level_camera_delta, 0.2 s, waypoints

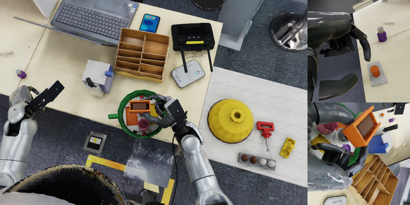R -25 826 229, -99 10 -1, -1 0 100, 39, tips 68 125 83, 20 164 114, 8 114 53, -11 115 52, -33 111 53. L -464 945 302, 9 98 19, 42 14 -90, 31, tips 47 -111 95, 15 -143 116, -6 -101 57, -21 -103 55, -45 -99 55. Camera 1002, 0 96 29, 100 0 0

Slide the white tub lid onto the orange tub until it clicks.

R500500500500500500461t500500500i500500500 L497513512500498500497t500500500i500500500
